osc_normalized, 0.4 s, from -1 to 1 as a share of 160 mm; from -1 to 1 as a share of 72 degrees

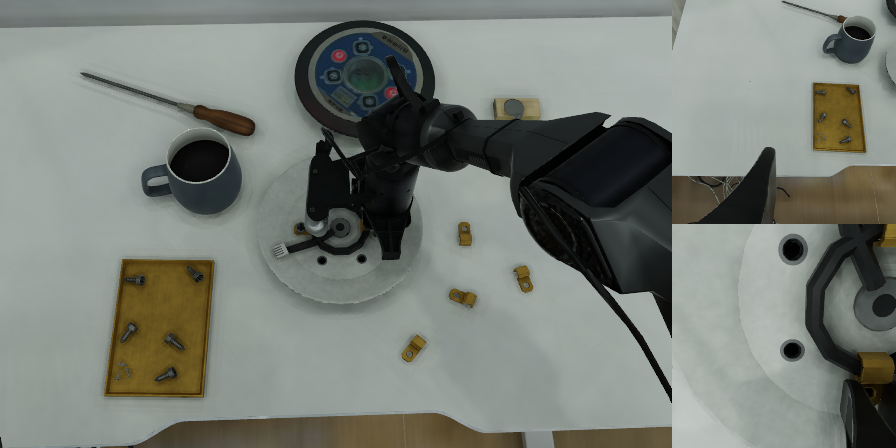R 370 -55 44, 0 0 -100, 100 0 0, 14. L 82 306 354, 75 -2 -66, -1 -100 2, 100. Camera 8 34 863, 41 -4 -91, -5 -100 2

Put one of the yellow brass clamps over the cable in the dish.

[-0.001, 0.001, 0.004, -0.001, 0.000, -0.005, 0.48, 0.000, 0.000, 0.000, 0.000, 0.000, 0.000, -1.00]
